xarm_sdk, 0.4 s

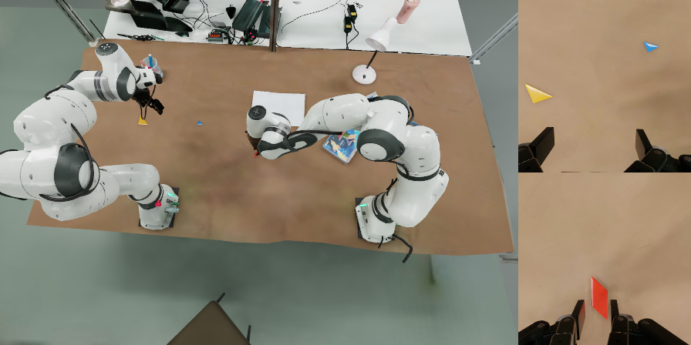R 273 58 41, -1 0 -100, -74 -67 0, 30. L 370 543 228, 0 0 -100, -37 -93 0, 88. Camera -209 18 1172, 31 2 -95, 6 -100 0
right.set_servo_cartesian([273.1, 57.7, 40.9, 179.7, 0.4, -47.9])
right.set_gripper_position(294)
left.set_servo_cartesian([369.6, 543.0, 228.4, -179.9, -0.1, -21.9])
left.set_gripper_position(850)

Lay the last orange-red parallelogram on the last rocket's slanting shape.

right.set_servo_cartesian([271.9, 56.9, 36.9, 179.7, 0.2, -48.0])
right.set_gripper_position(301)
left.set_servo_cartesian([369.5, 542.9, 228.3, -179.9, -0.1, -21.8])
